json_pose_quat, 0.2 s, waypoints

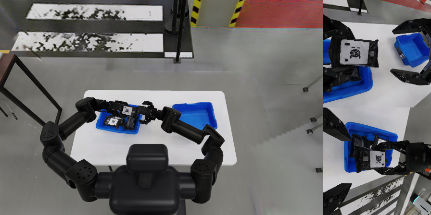R 521 71 221, 44 58 -68, 89 -20 41, 104. L 542 166 195, 24 -56 -79, -91 16 -39, 64. Camera -122 -49 1411, 50 -2 -87, 0 -100 2
{"right": {"position": [0.521, 0.071, 0.221], "rotation": [0.064, -0.666, -0.630, -0.394], "gripper": 0.104}, "left": {"position": [0.542, 0.166, 0.195], "rotation": [0.074, 0.567, -0.758, 0.314], "gripper": 0.064}}

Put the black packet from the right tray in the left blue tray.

{"right": {"position": [0.520, 0.067, 0.215], "rotation": [0.064, -0.669, -0.630, -0.388]}, "left": {"position": [0.544, 0.164, 0.198], "rotation": [0.074, 0.565, -0.758, 0.317], "gripper": 0.024}}
